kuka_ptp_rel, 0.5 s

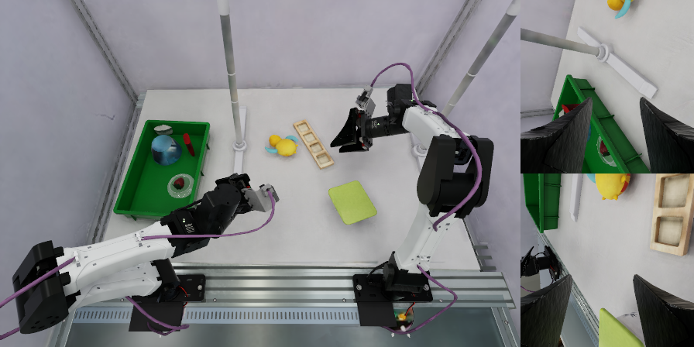R joints -4 112 84 -45 -58 -2, 389 -191 135, 22 83 -52, 23 -56 -80, 63. L joints -58 59 31 1 -28 40, 248 100 163, 81 -41 -41, -56 -39 -73, 49. Camera -118 20 847, 50 3 -87, 0 -100 -4

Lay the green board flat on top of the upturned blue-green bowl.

R: GRIP(63.8)
L: PTP_REL {A1 -13.92, A2 10.80, A3 -2.55, A4 19.58, A5 -8.97, A6 9.67}
L: GRIP(48.3)
